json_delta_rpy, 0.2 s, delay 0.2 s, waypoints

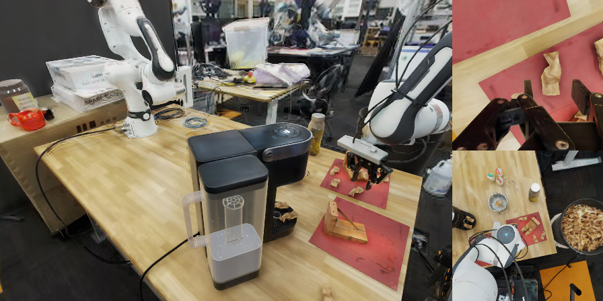R 468 -136 51, -1 0 -100, 98 -18 -1, 48. Camera 264 598 542, 69 -52 -50, -61 -79 -2

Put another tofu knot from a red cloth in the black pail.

{"arm": {"position": {"x": 3.8, "y": -0.2, "z": -32.5}, "rotation": {"roll": 0.1, "pitch": -0.2, "yaw": 0.5}, "grip": 0.55}}
